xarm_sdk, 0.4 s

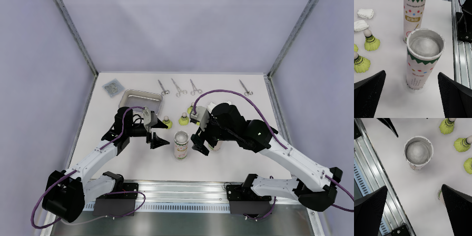R 153 -58 278, 31 70 -65, 91 -41 -1, 84. L 207 73 201, 13 -97 -18, -99 -14 8, 78. Camera -171 16 963, 52 1 -86, 1 -100 -1
right.set_servo_cartesian([152.8, -57.7, 278.4, -178.9, -49.7, 64.8])
right.set_gripper_position(849)
left.set_servo_cartesian([207.3, 73.4, 201.4, 157.3, -78.6, -59.4])
left.set_gripper_position(790)

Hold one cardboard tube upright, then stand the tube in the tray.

right.set_servo_cartesian([152.8, -57.8, 278.4, -178.9, -49.7, 64.8])
left.set_servo_cartesian([198.2, 73.3, 181.2, 251.6, -87.7, -161.4])
left.set_gripper_position(803)
